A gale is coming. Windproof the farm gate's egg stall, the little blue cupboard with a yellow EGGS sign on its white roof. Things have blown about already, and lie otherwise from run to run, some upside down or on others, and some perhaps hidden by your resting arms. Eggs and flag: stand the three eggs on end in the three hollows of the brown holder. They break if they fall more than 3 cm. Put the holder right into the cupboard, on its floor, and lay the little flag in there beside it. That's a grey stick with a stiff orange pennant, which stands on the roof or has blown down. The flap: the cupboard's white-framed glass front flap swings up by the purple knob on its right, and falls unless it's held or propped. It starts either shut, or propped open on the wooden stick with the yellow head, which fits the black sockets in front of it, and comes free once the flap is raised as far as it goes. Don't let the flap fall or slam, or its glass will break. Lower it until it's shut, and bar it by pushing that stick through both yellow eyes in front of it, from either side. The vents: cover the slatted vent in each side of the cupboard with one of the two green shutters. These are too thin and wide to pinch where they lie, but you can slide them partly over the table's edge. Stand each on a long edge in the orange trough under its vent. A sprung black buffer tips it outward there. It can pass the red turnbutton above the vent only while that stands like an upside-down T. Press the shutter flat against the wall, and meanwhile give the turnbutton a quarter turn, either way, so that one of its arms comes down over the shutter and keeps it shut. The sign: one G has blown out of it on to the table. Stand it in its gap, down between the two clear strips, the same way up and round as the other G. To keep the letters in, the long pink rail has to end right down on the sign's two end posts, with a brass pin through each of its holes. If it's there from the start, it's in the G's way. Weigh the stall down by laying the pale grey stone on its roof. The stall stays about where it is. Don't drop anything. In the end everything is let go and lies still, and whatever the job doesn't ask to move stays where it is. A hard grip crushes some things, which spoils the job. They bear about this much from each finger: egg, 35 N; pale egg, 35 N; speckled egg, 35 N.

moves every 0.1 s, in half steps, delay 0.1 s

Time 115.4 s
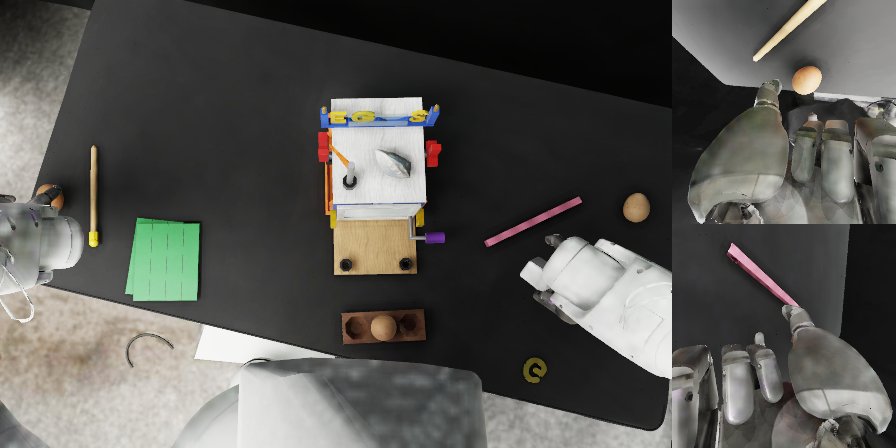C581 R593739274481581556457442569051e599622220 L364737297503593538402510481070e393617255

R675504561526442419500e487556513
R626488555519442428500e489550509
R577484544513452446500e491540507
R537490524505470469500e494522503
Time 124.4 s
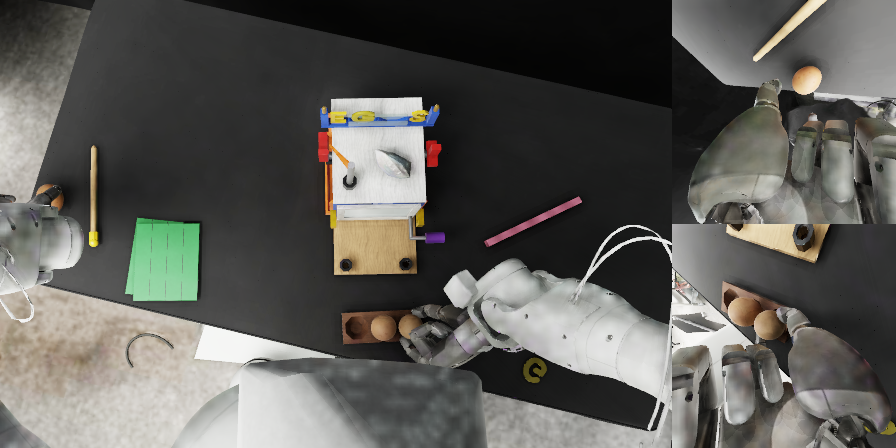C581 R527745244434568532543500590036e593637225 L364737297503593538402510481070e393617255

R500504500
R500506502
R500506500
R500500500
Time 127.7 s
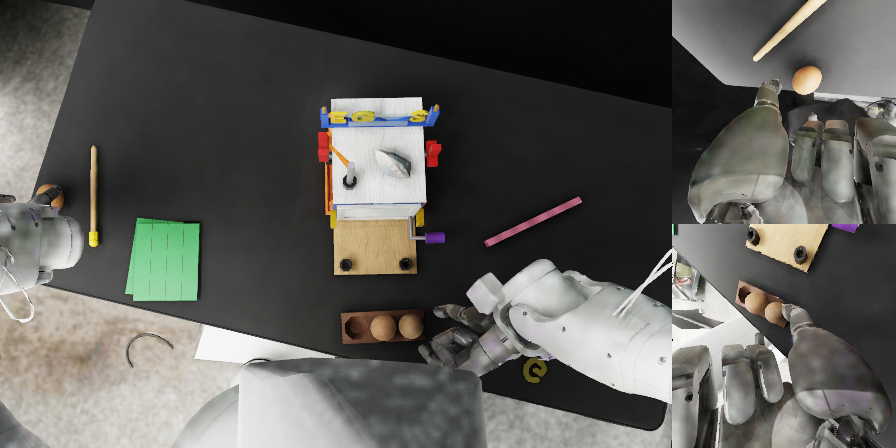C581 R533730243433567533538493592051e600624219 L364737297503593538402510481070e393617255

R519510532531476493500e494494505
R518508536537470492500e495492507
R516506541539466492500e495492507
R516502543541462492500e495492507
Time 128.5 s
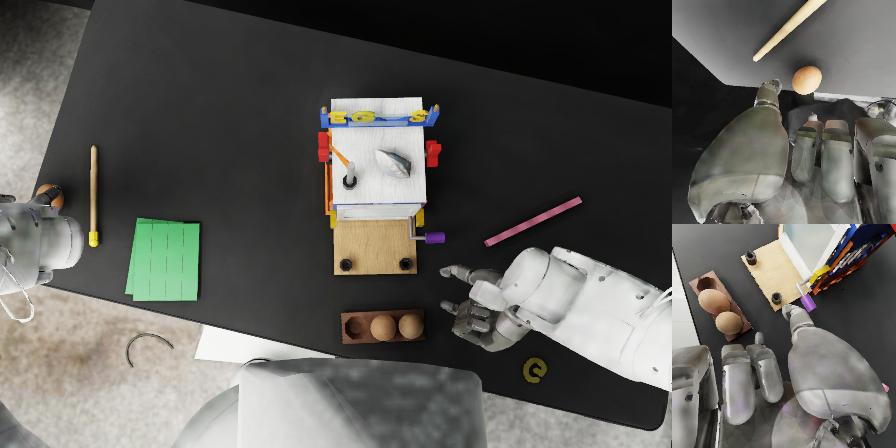C581 R540732258423556532490442581051e598621221 L364737297503593538402510481070e393617255

R499486530538450496500e493490507
R496486524536452496500e493490507
R496488521532452497500e493490507
R497488514526452495500e493492507
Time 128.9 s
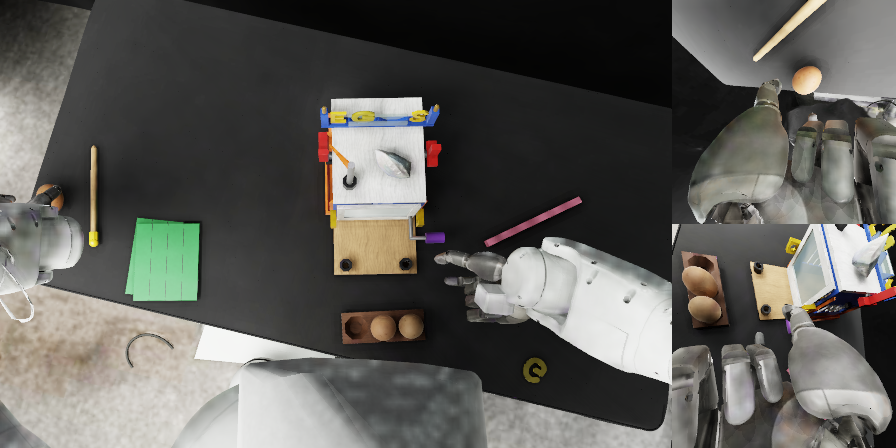C581 R539729265415551514460421547051e596619223 L364737297503593538402510481070e393617255

R497488508524454496500e493492507
R496490504520458496500e492492505
R500492502516462496500e494494505
R500494502514468497500e494494505
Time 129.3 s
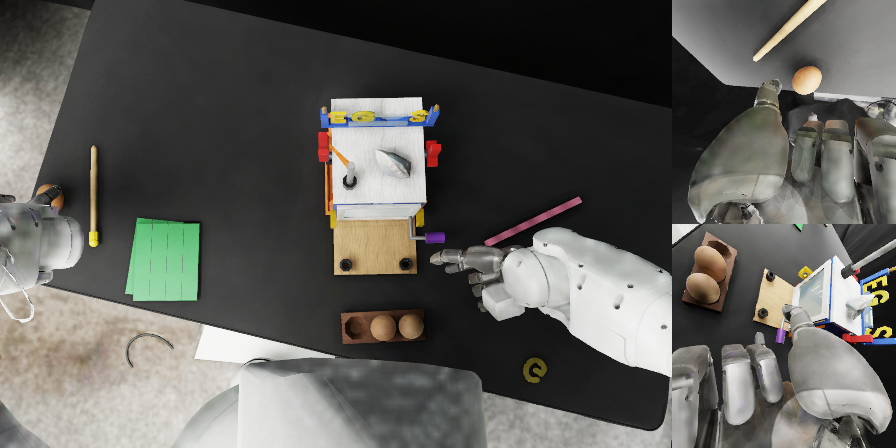C581 R539727267416553493446417517051e594617224 L364737297503593538402510481070e393617255

R502496500510474497500e496496502
R502496498506480497500e498496502
R500498500504490498500e498498502
Re500498500
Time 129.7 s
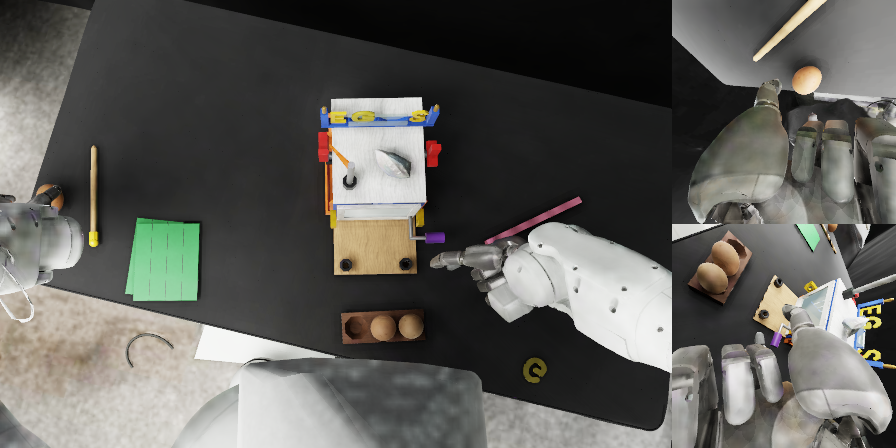C581 R539726267419556482443418502051e594616224 L364737297503593538402510481070e393617255

hold
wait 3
R502500504502498500500e500502500
R505504514508492499500e496504504
R507508527516484498500e493506509
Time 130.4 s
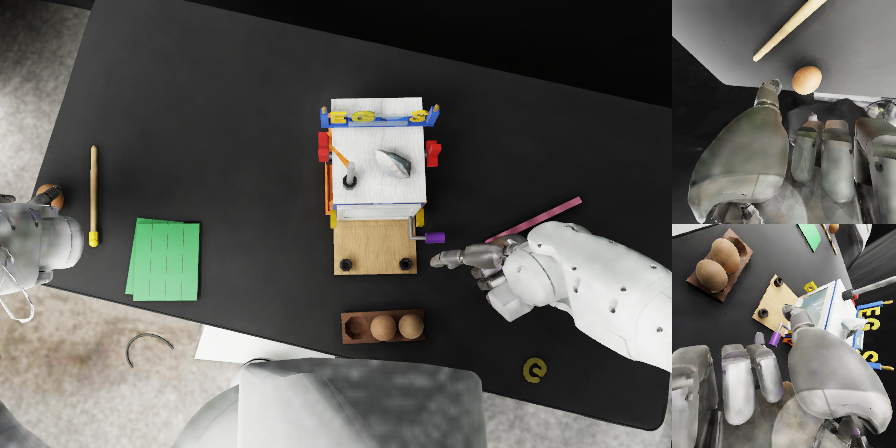C581 R539726267420557482442418500051e594616224 L364737297503593538402510481070e393617255

R506510538524476498500e487508513
R507510546528468497500e486510516
R505510548530462495500e482514518
R501510546532456495500e480516520
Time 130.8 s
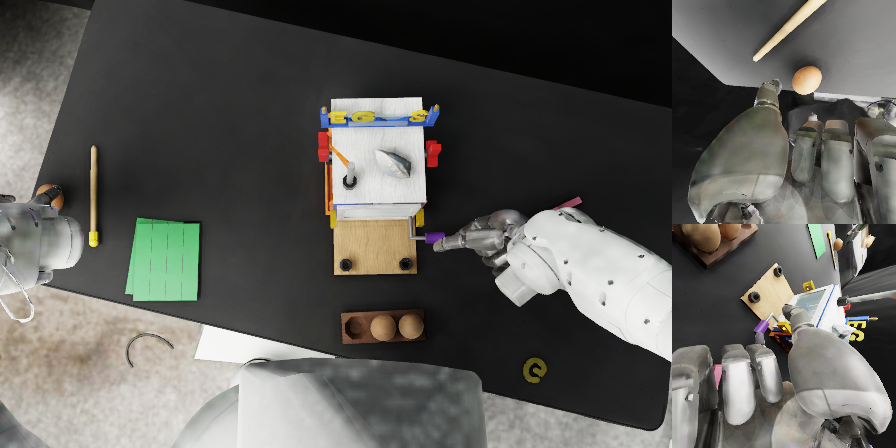C581 R541728277426563477444423471051e591618228 L364737297503593538402510481070e393617255

R498510540530452497500e478518520
R495510535526450497500e476518521
R495512527524446496500e474520521
R496514517519446494500e474520519
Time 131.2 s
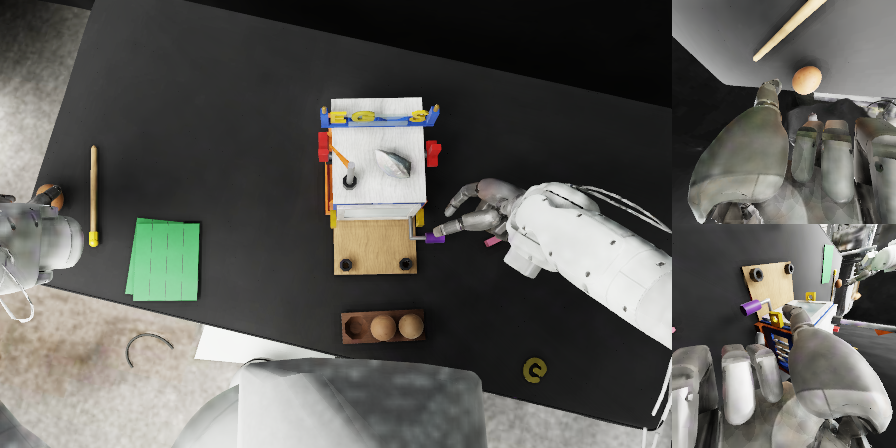C581 R541730286439572466460435435051e586622232 L364737297503593538402510481070e393617255

R497514510514450495500e476520517
R498512504510452495500e476520517
R502512498505456493500e477518514
R504512496501464494500e481516512
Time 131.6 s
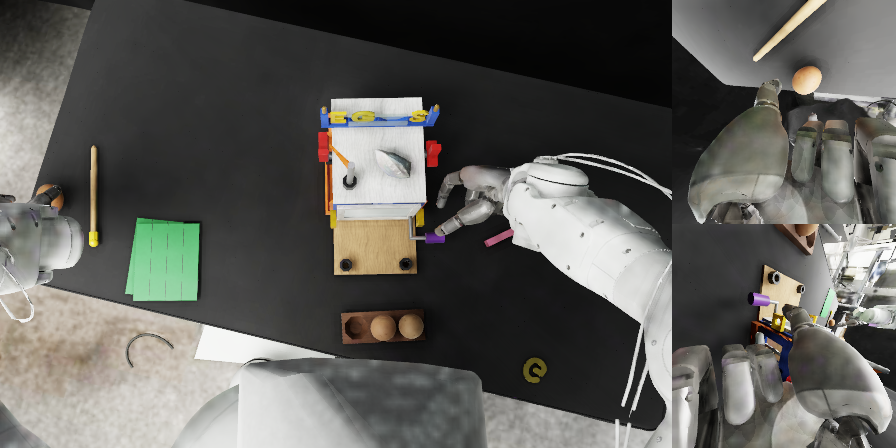C581 R541733288458578454486444418051e581626236 L364737297503593538402510481070e393617255

R504510496500470496500e483514510
R506508495500478496500e489510507
R504506496500488496500e494504503
Re498502500
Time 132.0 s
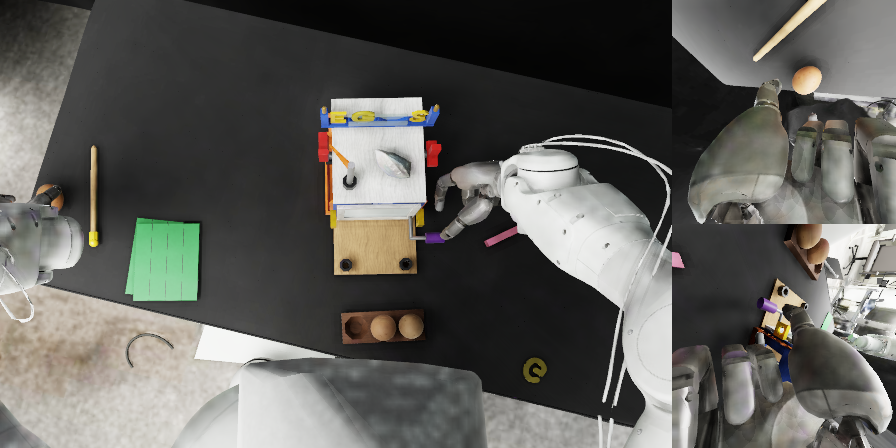C581 R542735287471580447501445417051e578629237 L364737297503593538402510481070e393617255

hold
hold
hold
hold
L500512502500500500489
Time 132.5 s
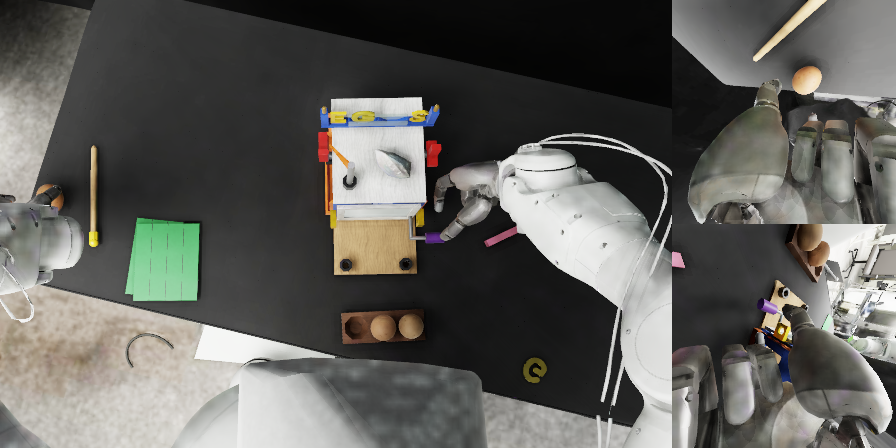C581 R542735287472580447501445417051e577629238 L364737297503593538402510481070e393618255

L500522504500498500489
L500528504498496500495
L500528504
L502528504500498500500
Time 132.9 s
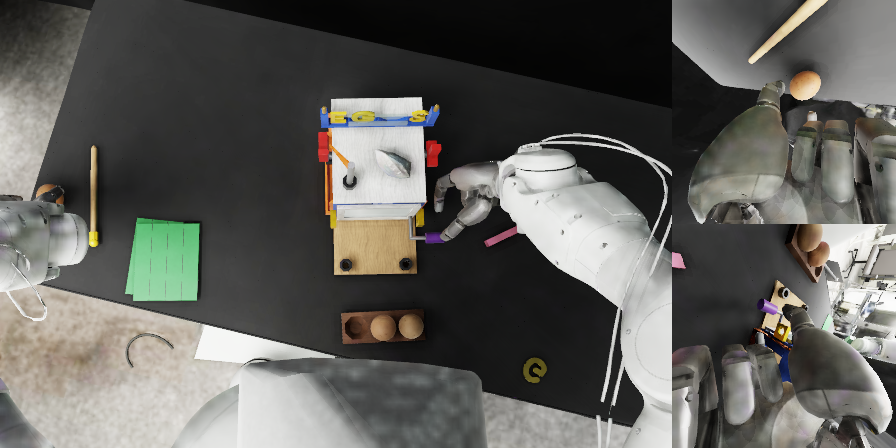C581 R542735287472580447501445417051e577629237 L364742298502593538403510480061e395622257

L502528504500496500500e528528517
L502524502e530524517
L505522506
L500522504
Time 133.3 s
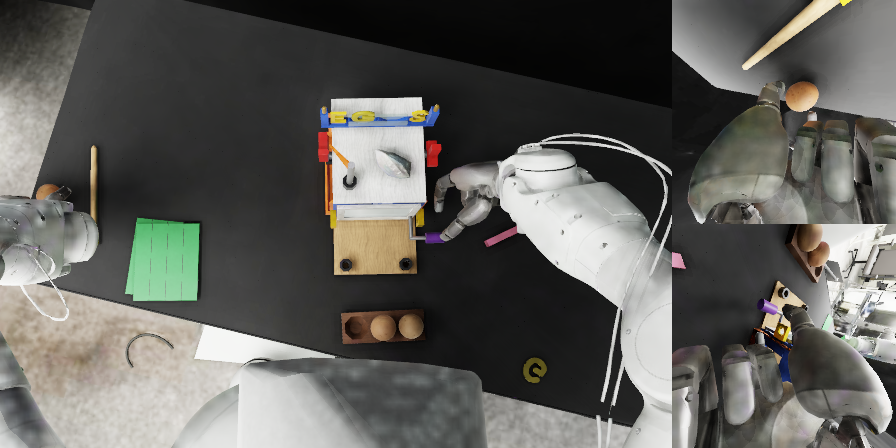C581 R542735287472580447501445417051e577629237 L364747299501593538403510478061e399627259

L502514502500498500467
L502504498500498500467
L500500500500500500490
L500500500500500500492
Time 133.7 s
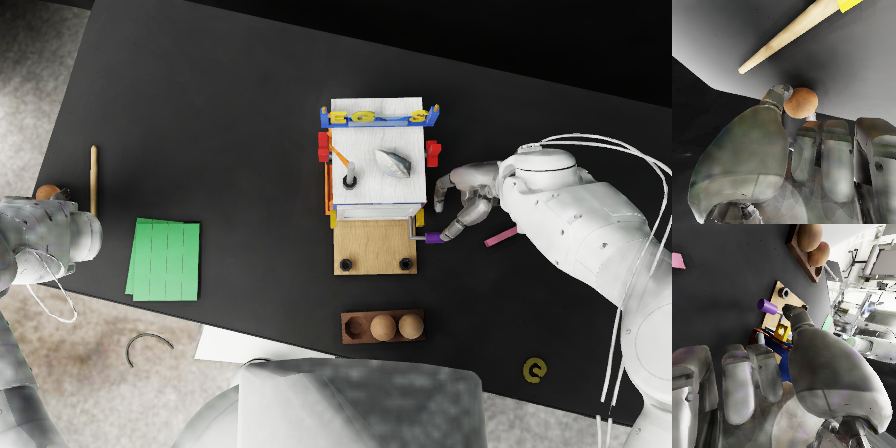C581 R542735287472580447501445417051e577629237 L364749300501593538403510477037e400629259

L500500500500500500492
L500500500500500500492
L500474500
L500450500
L498420504
L498400504e494400501
L499394508e506398499
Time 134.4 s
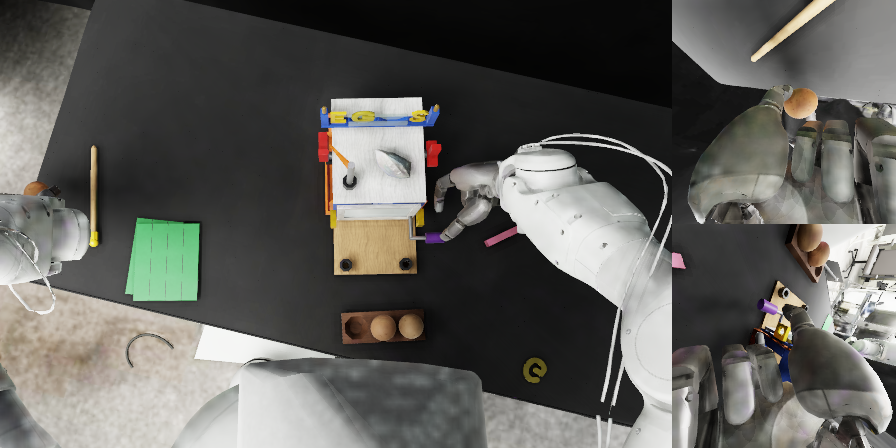C581 R542735287472580447501445417051e577629237 L364737298500593537403509477037e397617258

L505394512
L503394508
L503394508
L505394508
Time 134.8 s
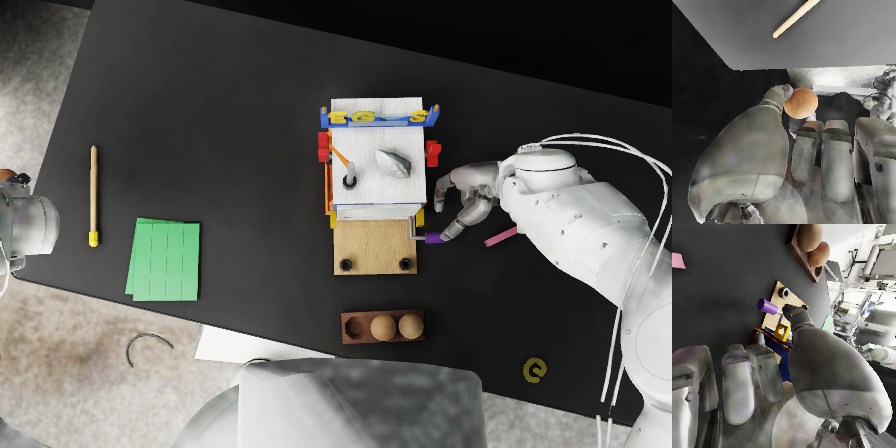C581 R542735287472580447501445417051e577629237 L364714299500593537403509477037e399595256

L505396508e549410485
L503394508e561414484
L501392508
L500440504
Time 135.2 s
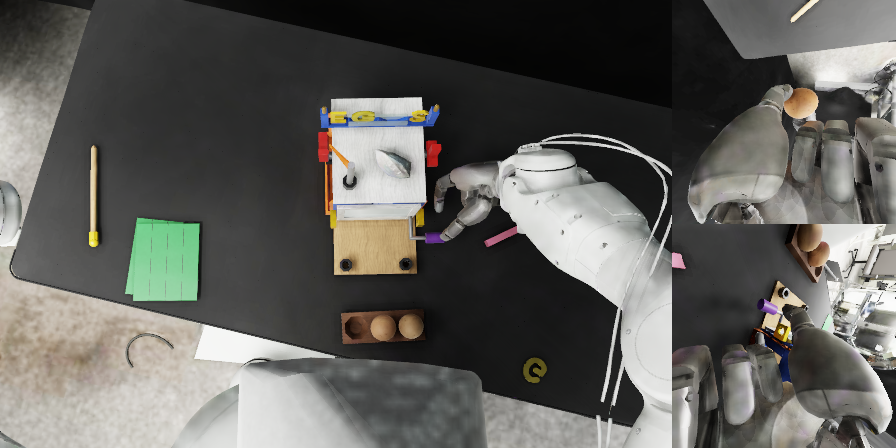C581 R542735287472580447501445417051e577629237 L364692299501593537403510477037e407578252

L502484504
hold
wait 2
L510512497498498496490e498504504
L537546486492492485490e495518513
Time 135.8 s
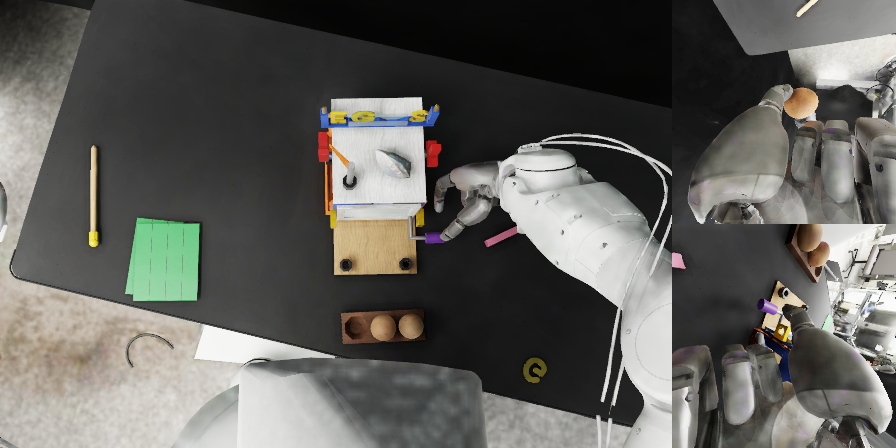C581 R542735287472580447501445417051e577629237 L364687300501593537403510477037e410574250

L571586469485482471490e488534521
L603614449478472460490e483550526
L632624430473466451490e479560528
L654618416468462445490e476566525
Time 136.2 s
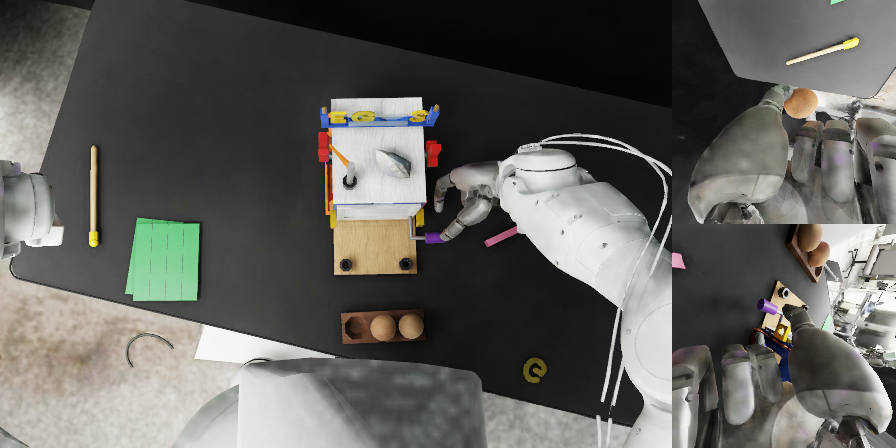C581 R542735287472580447501445417051e577629237 L379703293515594529411526463037e408580254

L664602409466458445490e474570519
L664578413464458445490e473568513
L653550422467462449490e475562507
L629526441471466457490e476552500
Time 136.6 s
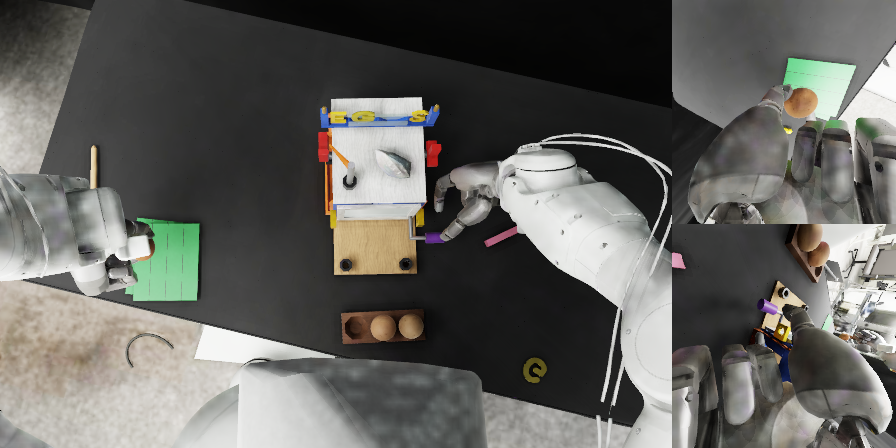C581 R542735287472580447501445417051e577629237 L415725275548586516444544430037e403594258

L596512458477474468490e482538498
L556504478486484481490e490522499
L517500492495494492490e496508498
hold
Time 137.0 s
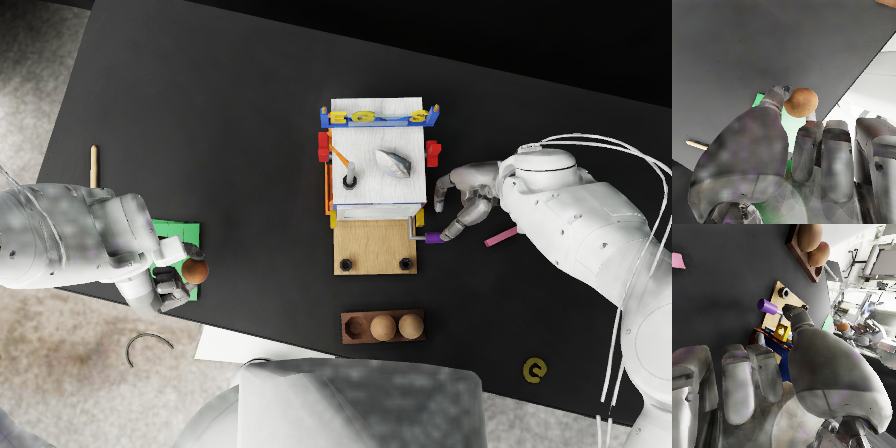C581 R542735287472580447501445417051e577629237 L437729266565575513470542414037e399603258

hold
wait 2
L506502497e500504502
L521508494498500496490e503514506
L541518486493500493490e507528509
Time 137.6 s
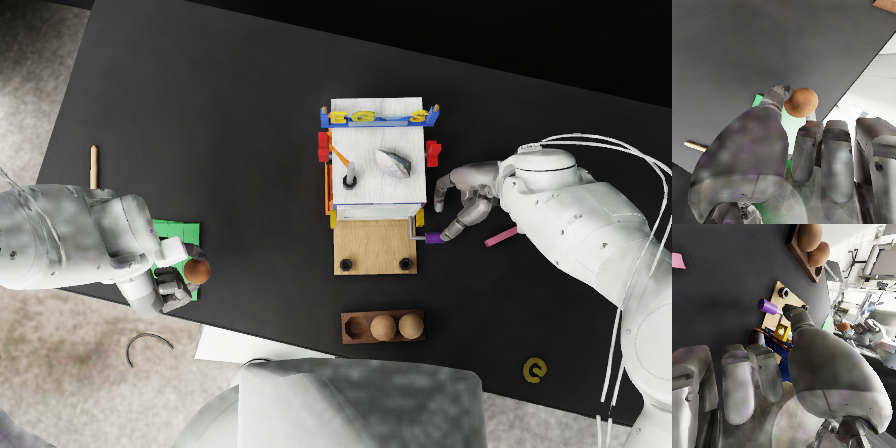C581 R542735287472580447501445417051e577629237 L438729266566574513471542414037e399603258

L558524478491498489490e509540513
L575528468489498487490e509552513
L591530463486496483490e511564511
L598530454484492480490e511572507
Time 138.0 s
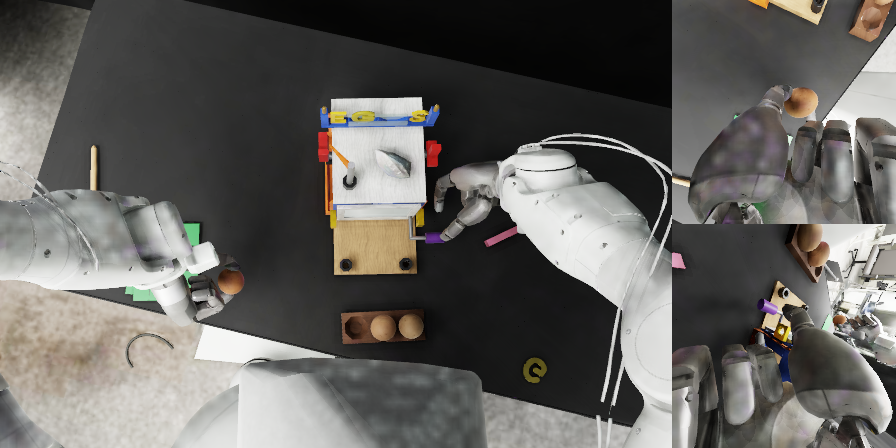C581 R542735287472580447501445417051e577629237 L453734261573567509476538411037e401613261

L605526449482490478490e508578501
L609520449479486476490e507584493
L605514447477484476490e507584485
L599510450475482476490e504584478
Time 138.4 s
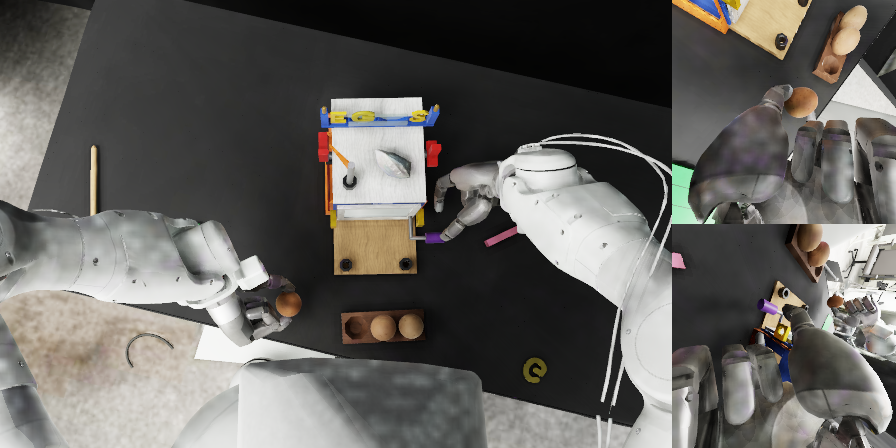C581 R542735287472580447501445417051e577629237 L474738252582556508489530405037e402628261

L592504456476478478490e501580472
L579500466478476480490e499572466
L564500475478476484490e498564464
L550500481480478486490e498554464
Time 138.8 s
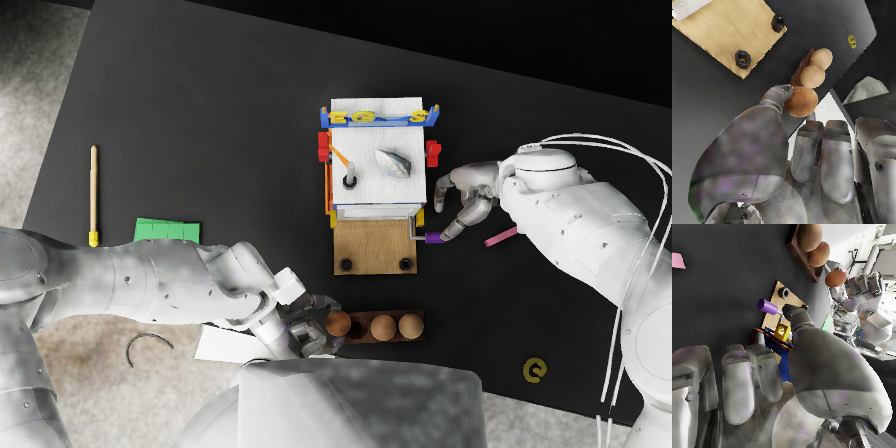C581 R542735287472580447501445417051e577629237 L495738244589543514508514401037e403645255

L539498488485482489490e497542468
L525498493487486493490e498530476
L512500497494492497490e499516486
L504502498e499506494
